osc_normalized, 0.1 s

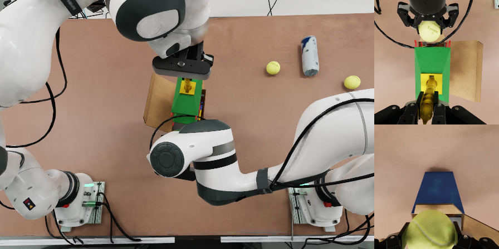R 144 33 299, 39 -9 -91, 17 99 -2, 68. L 272 26 498, 0 0 -100, 16 99 0, 19. Camera -81 21 1039, 35 1 -94, 0 -100 -1

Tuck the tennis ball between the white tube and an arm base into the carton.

[0.012, -0.002, -0.011, -0.003, -0.002, -0.002, 0.36, 0.000, 0.000, 0.000, 0.000, 0.000, 0.000, 1.00]
